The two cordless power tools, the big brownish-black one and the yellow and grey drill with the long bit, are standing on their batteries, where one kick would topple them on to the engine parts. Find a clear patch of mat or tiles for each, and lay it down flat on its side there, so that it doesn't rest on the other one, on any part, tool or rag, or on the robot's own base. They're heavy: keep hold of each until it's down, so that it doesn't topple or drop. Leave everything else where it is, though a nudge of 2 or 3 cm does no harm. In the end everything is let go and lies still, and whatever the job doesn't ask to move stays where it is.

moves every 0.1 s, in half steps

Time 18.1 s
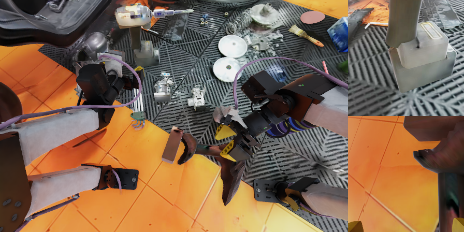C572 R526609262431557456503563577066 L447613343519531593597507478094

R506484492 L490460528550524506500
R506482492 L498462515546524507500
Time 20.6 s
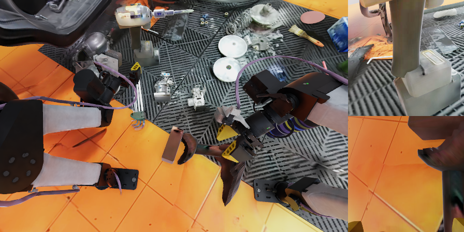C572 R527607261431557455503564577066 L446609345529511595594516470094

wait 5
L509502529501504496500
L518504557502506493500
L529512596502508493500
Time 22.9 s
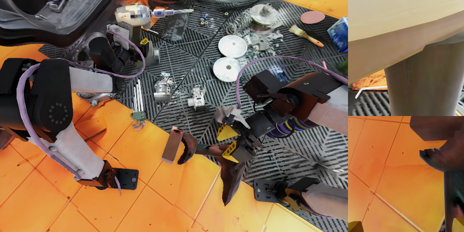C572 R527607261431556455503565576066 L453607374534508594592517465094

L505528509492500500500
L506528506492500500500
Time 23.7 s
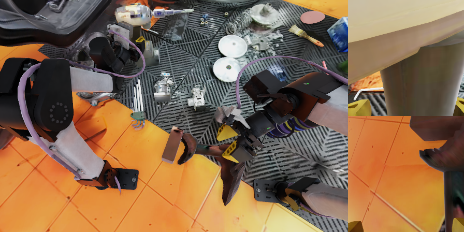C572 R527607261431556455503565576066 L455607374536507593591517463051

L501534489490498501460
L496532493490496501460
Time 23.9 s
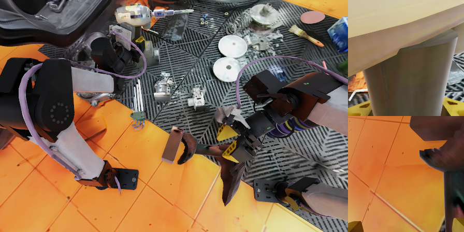C572 R527607261431556455503565576066 L456608373537508593591517462040

L492530494490494501460
L494526495492496500460
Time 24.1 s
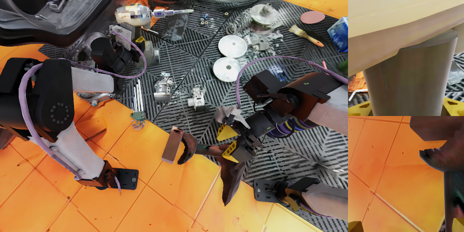C572 R527607261431556455503565576066 L456608373537508593591517462040

L496520495493496498460
L516468497507498489490
L535416500521502481490
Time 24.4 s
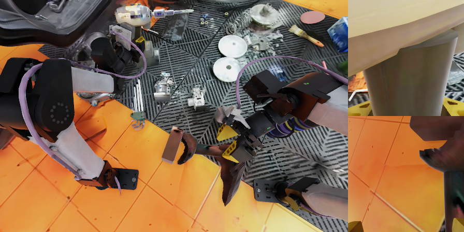C572 R527607261431556455503565576066 L456608373537508593591517462040

L546388500530502476490
L556358499539504469490
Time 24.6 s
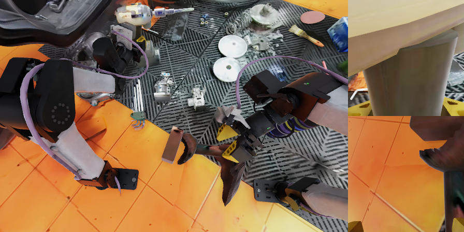C572 R527607261431556455503565576066 L456608374534508594592517465040

L565336499545504461490
L573314499549504454490
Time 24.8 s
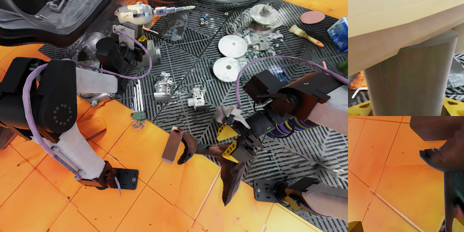C572 R527607261431556455503565576066 L458608374530508595594517469040

L579284499556500443490
L581254498562500435490
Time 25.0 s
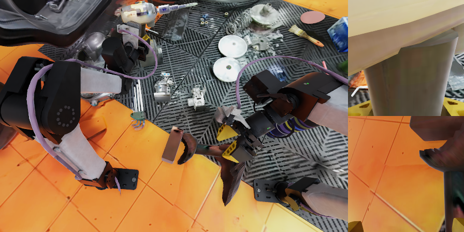C572 R527607261431556455503565576066 L460607374526508596595516473040

L578256501559494432490
L571260505557488428490
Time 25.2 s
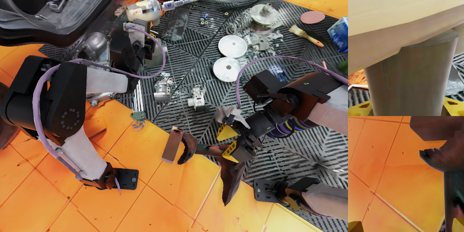C572 R527607261431556455503565576066 L465607375523510597597511476040

L557262508557482426490
L547264511556476424490
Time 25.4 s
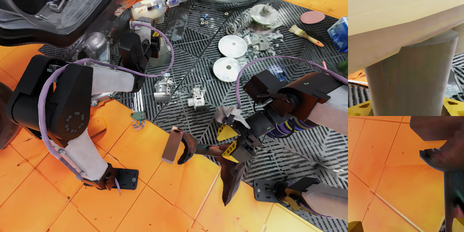C572 R527607261431556455503565576066 L470607376515513598599506484040

L541268512554472418490
L542270514553470413490
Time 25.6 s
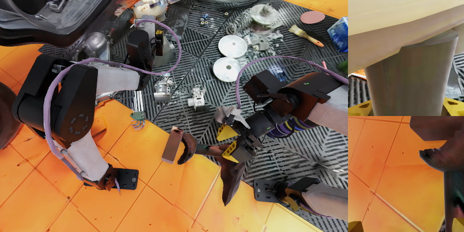C572 R527607261431556455503565576066 L471607377505516599600503494040

L548276514551472407490
L555280515549474401490
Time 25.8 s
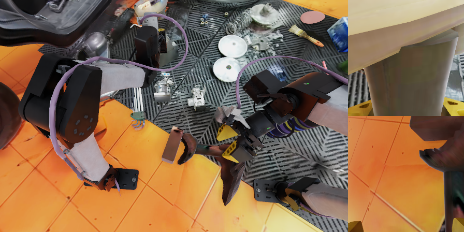C572 R527607261431556455503565576066 L473606377496520598600497505040

L560286513550476397490
L563288514549476395490
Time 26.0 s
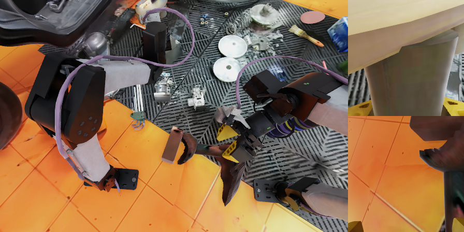C572 R527607261431556455503565576066 L475607378490523597599492512040

L559288515549478393490
L554286519548480391490
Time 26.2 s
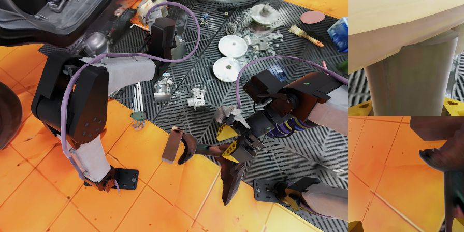C572 R527607261431556455503565576066 L478607377485531594596481521040

L543282524548482391490
L535274531548482391490
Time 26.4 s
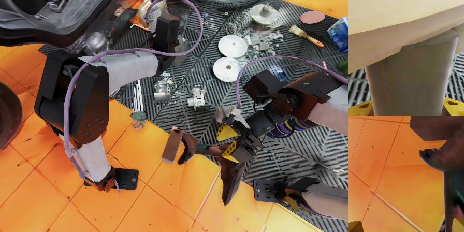C572 R527607261431556455503565576066 L480608377484536592593474526040

L526270538549482393490
L520262546549484393490
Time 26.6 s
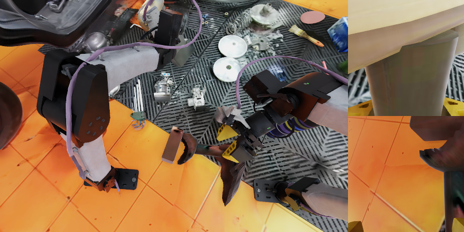C572 R527607261431556455503565576066 L480611376485548586587464535040

L516262554547484395490
L516258560549486399490
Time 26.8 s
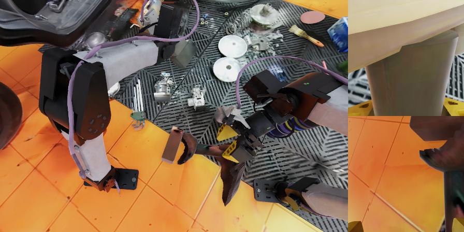C572 R527607261431556455503565576066 L481614375489558580581459542040

L514262567548484404490
L515264575550484409490
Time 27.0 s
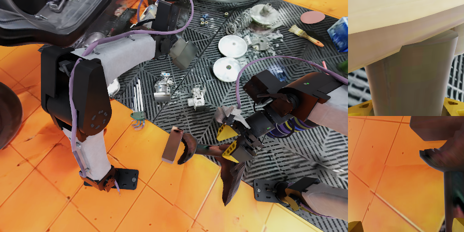C572 R527607261431556455503565576066 L480617375491566575576456547040

L519270582551484415490
L525276589551486420490
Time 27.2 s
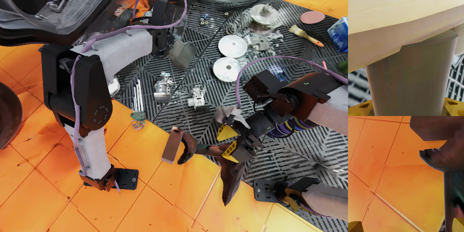C572 R527607261431556455503565576066 L477622374495575566569455557040

L526280592552486423490
L527284596550486426490
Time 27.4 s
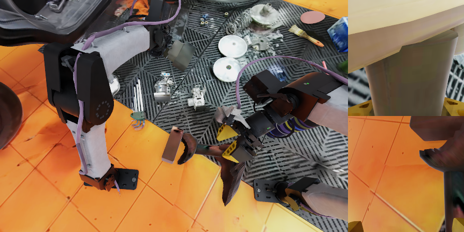C572 R527607261431556455503565576066 L476626374499581559563455563040

L517280597554482429490
L508274600554480431490
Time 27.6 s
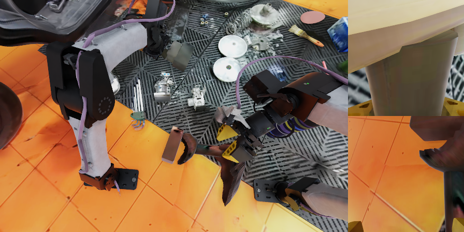C572 R527607261431556455503565576066 L474629374502585553556455570040

L492290597551474436490
L477306595547470442490
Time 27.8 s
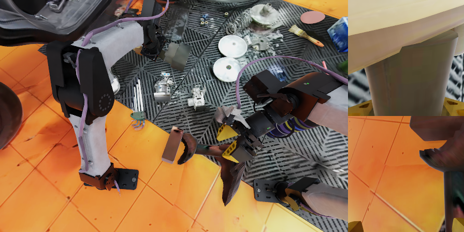C572 R527607261431556455503565576066 L471632373504588547549458576040

L468312594546464446490
L463318591546462452490
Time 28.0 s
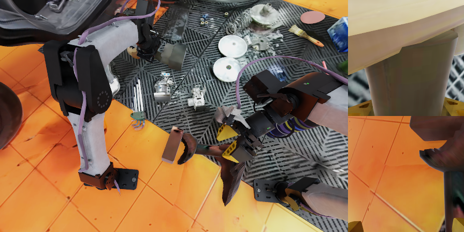C572 R527607261431556455503565576066 L466635372505591541540460583040

L475322587548466458490
L483328582548468464490
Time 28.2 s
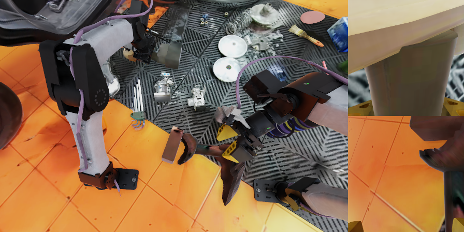C572 R527607261431556455503565576066 L462636372505592538531463587040

L502346575544476468490
L517366568539480471490
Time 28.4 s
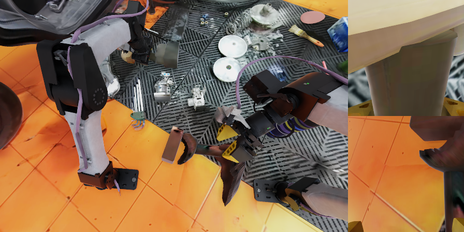C572 R527607261431556455503565576066 L460636371505593535525464590040

L522404552528486477490
L521442535518488482490
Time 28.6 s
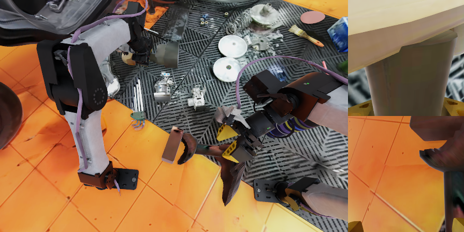C572 R527607261431556455503565576066 L460637370507594534522466591040

L512484513505492490490
L501528489491494497490
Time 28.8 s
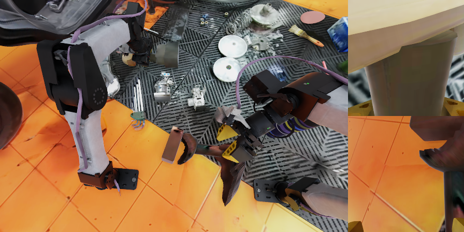C572 R527607261431556455503565576066 L460638369508594533519466592040

L500526492493494498490
L500520492494496500490
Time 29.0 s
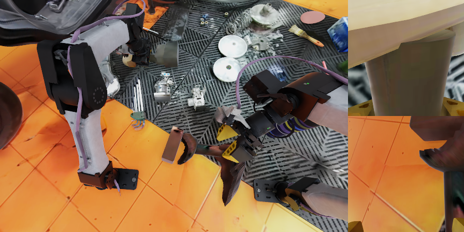C572 R527607261431556455503565576066 L460639369510594532518467593040

L502514493
L502514493
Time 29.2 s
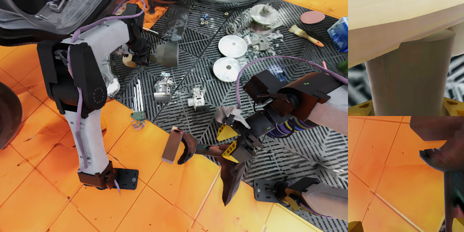C572 R527607261431556455503565576066 L460639369510594532518467593040

L502514493
L502514493
L502514493
L502514493
L502514493
L502512493
L502512493
L502512493
L502512493
L501506498498500501538
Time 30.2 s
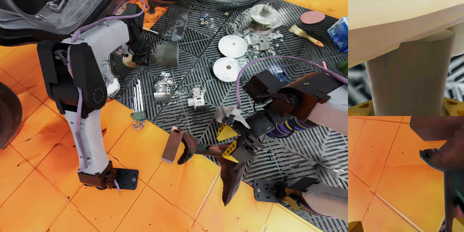C572 R527607261431556455503565576066 L460639369510594532518467593042

L501498502500500500538
L501496502500500500533
